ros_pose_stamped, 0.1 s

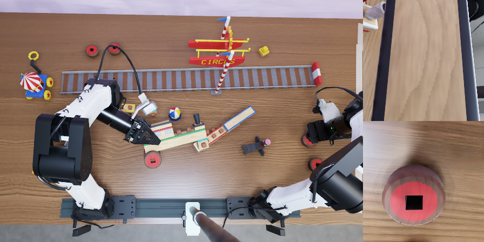R 240 -476 71, 3 -5 -100, 14 -99 6, 79. L 201 79 156, -40 -85 -34, -47 -13 87, 31. Camera 40 21 912, 28 -2 -96, 0 -100 2
right_pose: {position: {x: 0.2399, y: -0.4759, z: 0.0707}, orientation: {x: 0.997, y: 0.069, z: 0.012, w: 0.027}}
right_gripper: {position: 0.0794}
left_pose: {position: {x: 0.2013, y: 0.0793, z: 0.1557}, orientation: {x: 0.751, y: -0.325, z: -0.015, w: 0.575}}
left_gripper: {position: 0.0314}

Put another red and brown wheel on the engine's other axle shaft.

right_pose: {position: {x: 0.2325, y: -0.4673, z: 0.0569}, orientation: {x: 0.997, y: 0.074, z: 0.000, w: -0.002}}
right_gripper: {position: 0.0796}
left_pose: {position: {x: 0.2012, y: 0.0794, z: 0.1558}, orientation: {x: 0.751, y: -0.325, z: -0.015, w: 0.575}}
left_gripper: {position: 0.0000}
